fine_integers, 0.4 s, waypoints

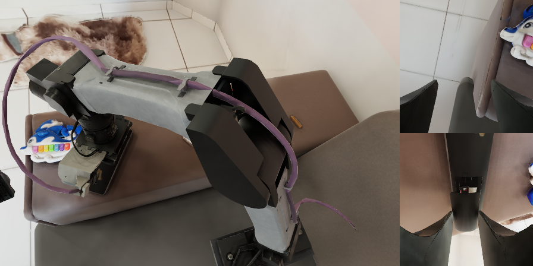R 318 41 56, -2 1 -100, 52 85 0, 31. L 263 294 68, 71 15 -68, 21 -98 -1, 67. Camera 55 1 586, 38 -26 -89, -29 -95 16
31814,4099,5641,-8464,-30016,-133,3063,26269,29427,6819,-27886,-2853,-12105,6662

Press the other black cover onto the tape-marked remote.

31667,4580,5772,-8257,-29980,-226,0,26269,29427,6819,-27895,-2854,-12088,6718
